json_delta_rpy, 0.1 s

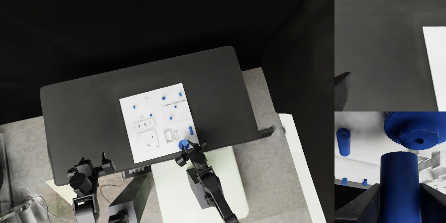R 301 -183 74, 75 21 -63, -35 93 -11, 30. L 351 248 268, 76 -1 -65, 0 -100 1, 86. Camera 340 -87 1203, 14 -3 -99, -24 -97 0

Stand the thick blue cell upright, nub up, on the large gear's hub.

{"right": {"position": {"x": -3.1, "y": 1.5, "z": 0.4}, "rotation": {"roll": 1.4, "pitch": -0.6, "yaw": 0.0}, "grip": 0.29}}
